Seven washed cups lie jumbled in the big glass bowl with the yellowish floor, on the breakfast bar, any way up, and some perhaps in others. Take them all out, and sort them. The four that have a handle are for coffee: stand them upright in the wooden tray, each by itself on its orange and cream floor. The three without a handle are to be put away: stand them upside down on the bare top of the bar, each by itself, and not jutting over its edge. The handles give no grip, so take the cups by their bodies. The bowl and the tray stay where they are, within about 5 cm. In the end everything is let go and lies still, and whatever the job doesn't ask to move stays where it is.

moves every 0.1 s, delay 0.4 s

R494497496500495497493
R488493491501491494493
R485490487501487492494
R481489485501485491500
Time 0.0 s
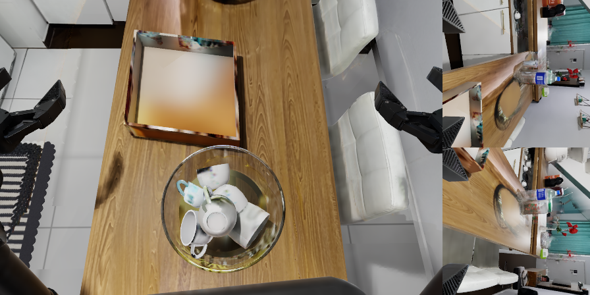C568 R580619336471526592596501530103e577646213 L417621336525527593597498475103e432649219

R482488485502485489500e535485494
R481488485502484489500e534484495
R483490484501485489500
R482489485501485490500
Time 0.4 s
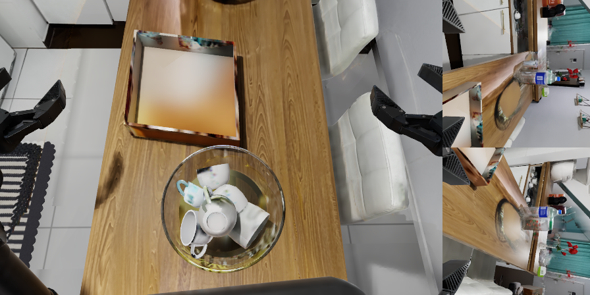C568 R573616331458528586588492546096e585644212 L417621336525527593597498475103e432649219

R481488485501484490500
R481487486502484490500
R482489486502485490500
R481491485502485490500
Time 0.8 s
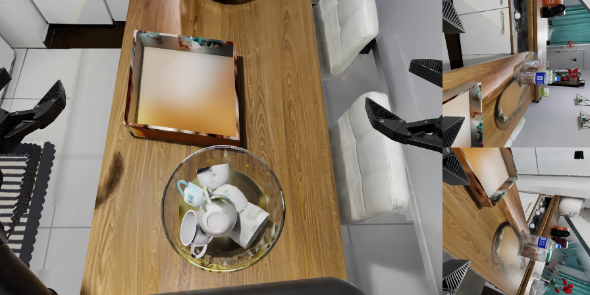C568 R564611325443534575573479565096e597637212 L417621336525527593597498475103e432649219

R480492486502484490500
R480493486501484490500
R481495486501484490500
R481495486502484490500
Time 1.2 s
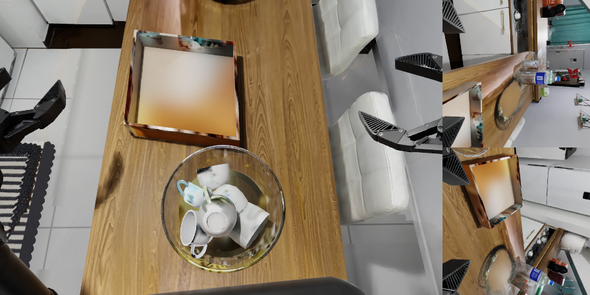C568 R555607318433542561552468579096e607630215 L417621336525527593597498475103e432649219

R481497486502485490500
R480498486502484490500
R480498485501484490500
R481499486501484490500
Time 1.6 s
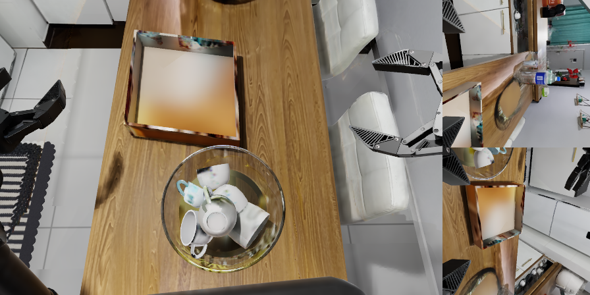C568 R547605312427551545527461588096e614622220 L417621336525527593597498475103e432649219

R481499486502484490500
R481499486502484490500
R481501485502484490500
R481503486502484490500
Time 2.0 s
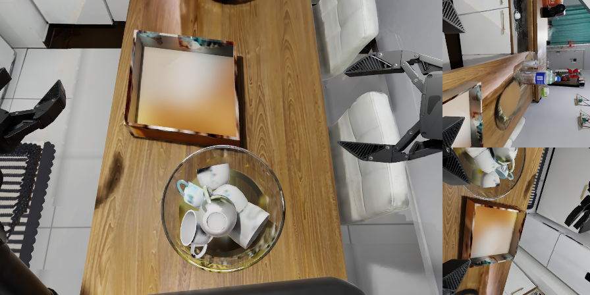C568 R538604306426562528500458591096e619614227 L417621336525527593597498475103e432649219

R481507486501484490500
R481509487502484490500
R480512486502484491500e494486524
R479515485502484491500e492488524
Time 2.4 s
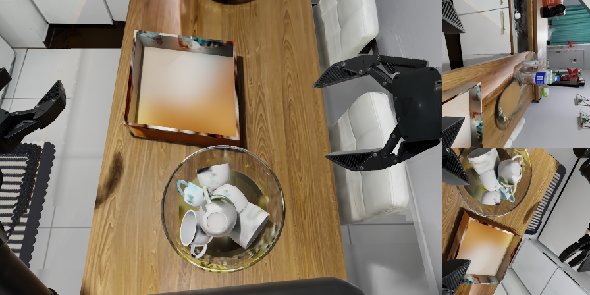C568 R530606299431571512473459587096e621605236 L417621336525527593597498475103e432649219

R481519486502484490500
R480520485501483490500
R479522484501484491500
R479524485502484491500e484492525
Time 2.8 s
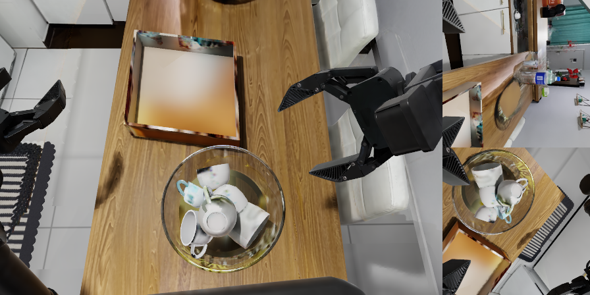C568 R522611293441581499448463577096e618601247 L417621336525527593597498475103e432649219

R480526484501483490500e484488525
R482526486501484490500
R488516491501490494500
R487516491501490494500
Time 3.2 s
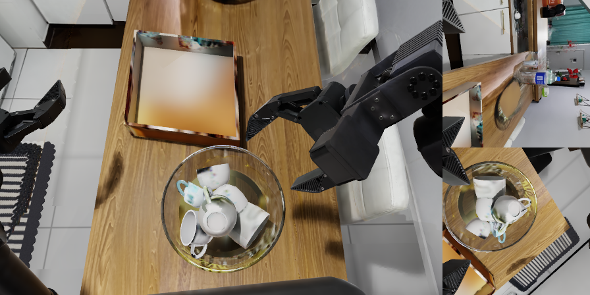C568 R514621287454588488427470562096e612601257 L417621336525527593597498475103e432649219

R485520490501488493500e483488520
R487517489500490495500e489483517
R493514495501492494500
R491513494501492494500
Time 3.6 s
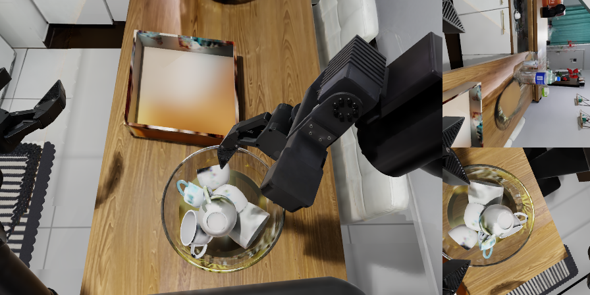C568 R508629283467593482414479547096e605599265 L417621336525527593597498475103e432649219

R491512493501493495500e487488513
R493510495501494497500e492482511
R497505499501497498500
R497505499500497498500
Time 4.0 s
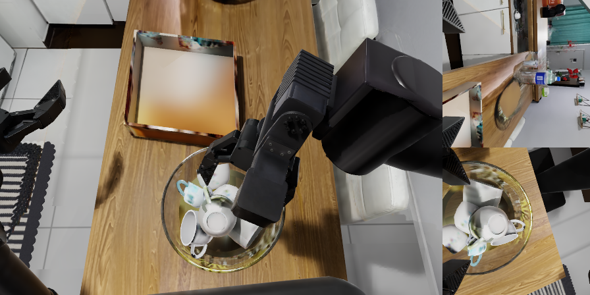C568 R503636279477595478407486535096e600595271 L417621336525527593597498475103e432649219

R496505498500497498500
R496506497501497497500e494483508
R497505498501497498500e495479508
R499505501501497497500
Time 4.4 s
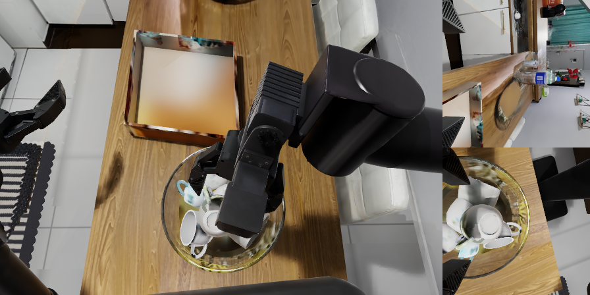C568 R501639277482596478405489529096e596591275 L417621336525527593597498475103e432649219

R498505499500497498500
R498503499
Re499492502
Re500492502
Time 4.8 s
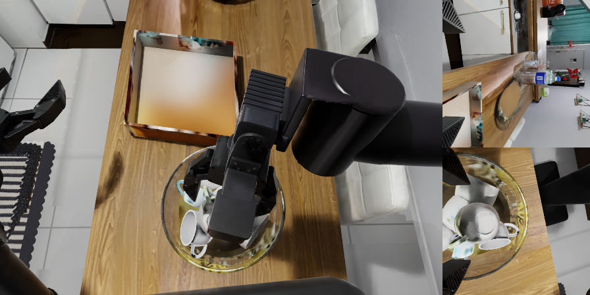C568 R500642276486596477404492525096e594588277 L417621336525527593597498475103e432649219

R501499502
hold
hold
hold
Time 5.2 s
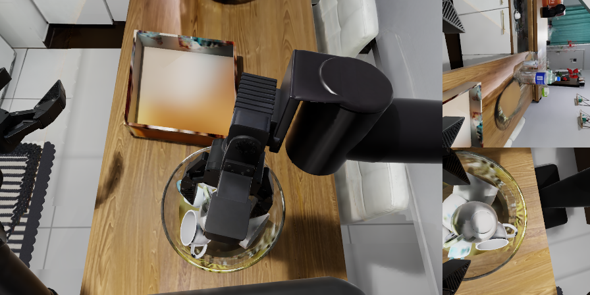C568 R499642275487596477403492523096e593587278 L417621336525527593597498475103e432649219

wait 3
R499510498499500500500
R498521496497500499500
R498525493497500499500
R497522493
R498517493e498501501
R498512494e498498501
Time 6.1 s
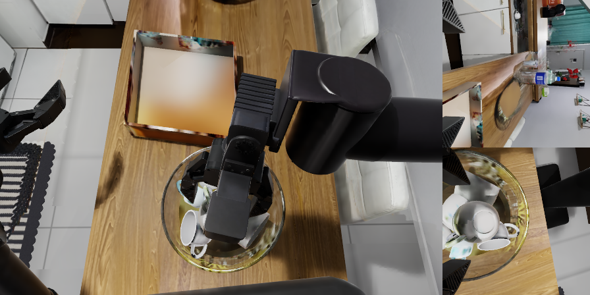C568 R499646276487596476403493524096e593587278 L417621336525527593597498475103e432649219

R499509497
R498508497
R498508497
R499508496
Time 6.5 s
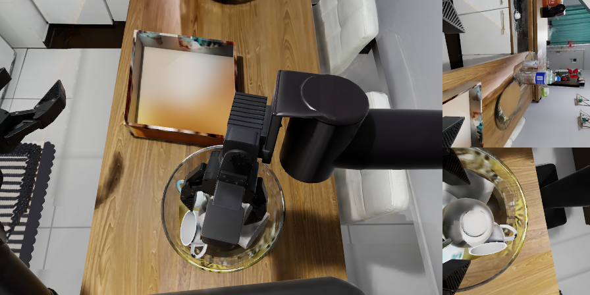C568 R498653273487596474403493524096e592589278 L417621336525527593597498475103e432649219

R499507497
R499507497
R498507497
R498504497
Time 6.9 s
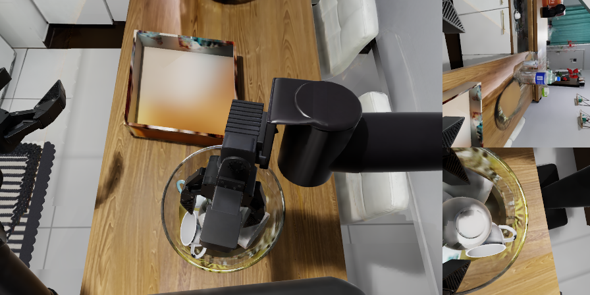C568 R498656273487596475403493524096e592590278 L417621336525527593597498475103e432649219

R499502498
R499501499499500500460
R499501499499500500460
R499501498500500500460
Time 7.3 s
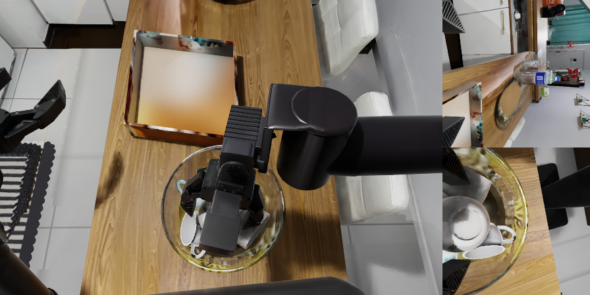C568 R497658272487596475403493524096e591591278 L417621336525527593597498475103e432649219

R500501498500499500460
R500501498500499500460
R500501498499500500460
hold
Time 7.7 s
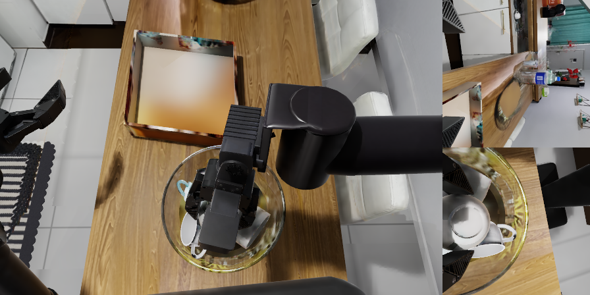C568 R497658273487596474403493524076e591591278 L417621336525527593597498475103e432649219

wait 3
R500489498 L506501501502505503491
R500478498 L512502501504509506491
R498467505502498502490 L513507500504511507493
R496462511504497503490 L514508500504512507500e479496478
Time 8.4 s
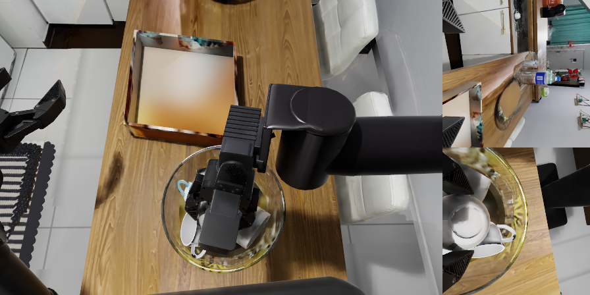C568 R497658272487596474403493524076e591590278 L417621336525527593597498475103e431649218

R496468511505497503490 L509508500503509506500e476495480
R491480520508493506490 L509510499503510508500
R488487530512489508490 L516508500505514509500
R486492537513489509490e499491502 L519509501505515509500
